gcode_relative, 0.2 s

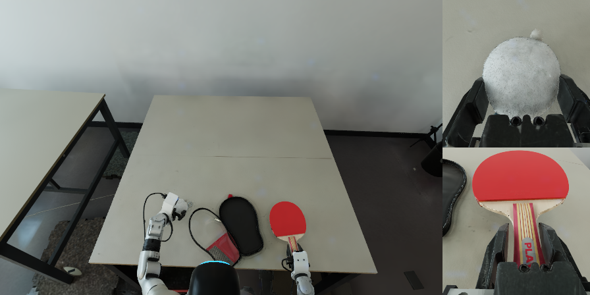R 249 -300 65, 97 -1 -24, 3 -99 16, 36. L 423 201 48, 70 -30 -64, -39 -92 0, 71. Camera -73 -16 1034, 67 1 -74, 1 -100 -1

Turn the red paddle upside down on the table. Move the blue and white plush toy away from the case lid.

T1 G91 G1 X-18.6 Y-4.3 Z13.4 A-5.1 B-4.7 C3.2 S0.0
T2 G91 G1 X-23.1 Y19.7 Z-0.3 A0.5 B1.2 C-0.7 S29.9
